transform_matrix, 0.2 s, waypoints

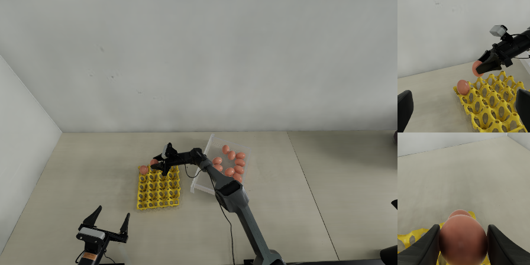R 455 150 105, 6 94 -34, 98 -12 -16, 43. L 182 254 215, 97 -21 -12, -22 -97 -13, 99. Camera -49 -26 968, 63 -4 -78, -3 -100 3
right matrix: 0.192 0.980 0.055 0.455 0.328 -0.117 0.937 0.150 0.925 -0.162 -0.344 0.105; gripper: 0.043
left matrix: 0.090 -0.223 0.971 0.182 -0.154 -0.966 -0.208 0.254 0.984 -0.131 -0.121 0.215; gripper: 0.099

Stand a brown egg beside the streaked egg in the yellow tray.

right matrix: 0.145 0.987 0.061 0.453 0.340 -0.108 0.934 0.160 0.929 -0.115 -0.351 0.074; gripper: 0.038
left matrix: 0.089 -0.223 0.971 0.182 -0.153 -0.966 -0.208 0.254 0.984 -0.130 -0.121 0.215
